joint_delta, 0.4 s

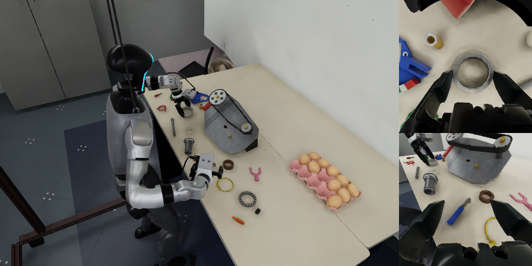R joints 10 -40 -17 -13 29 9 58, 232 -173 60, 58 75 -32, 79 -61 0, 82. L joints -36 60 -19 -3 -13 61 -53, 283 233 17, 28 -29 -92, -69 -73 2, 72. Camera -68 -805 863, 28 68 -67, 93 -38 0

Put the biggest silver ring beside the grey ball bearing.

R474479506478555584501500 L496522519466489522482460
